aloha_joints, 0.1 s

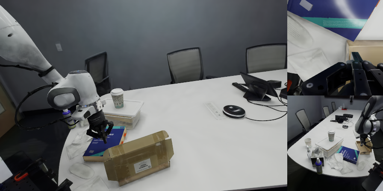R joints 46 32 -41 -144 44 163 94, 433 -60 154, -2 -12 -99, 78 -63 6, 0. Camera 123 -544 644, 72 52 -46, 54 -84 -11
[0.807, 0.560, -0.724, -2.515, 0.769, 2.843, 1.642, 0.00]

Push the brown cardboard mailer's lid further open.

[0.937, 0.826, -0.914, -2.295, 0.681, 2.607, 2.104, 0.00]
